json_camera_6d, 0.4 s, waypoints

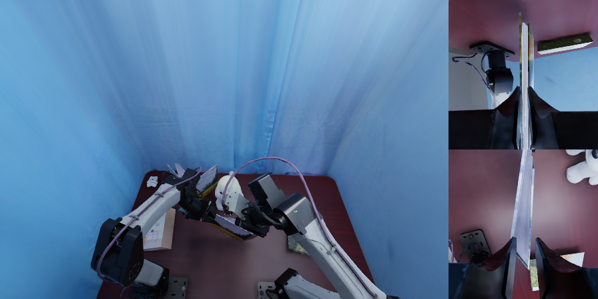R 87 252 643, -45 42 79, 28 -77 57, 23. L -29 278 746, 58 67 46, 42 -73 54, 8. Camera 881, -1 -69 -72
{"right": {"position": [0.087, 0.252, 0.643], "rotation": [-0.846, -0.481, -0.231, 0.281, -0.769, 0.574], "gripper": 0.023}, "left": {"position": [-0.029, 0.278, 0.746], "rotation": [-0.700, 0.122, 0.704, 0.416, -0.732, 0.540], "gripper": 0.008}}

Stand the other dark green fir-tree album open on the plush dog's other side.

{"right": {"position": [0.083, 0.232, 0.663], "rotation": [-0.778, -0.604, -0.169, 0.442, -0.720, 0.535], "gripper": 0.023}, "left": {"position": [-0.029, 0.279, 0.745], "rotation": [-0.696, 0.122, 0.708, 0.422, -0.729, 0.539], "gripper": 0.000}}
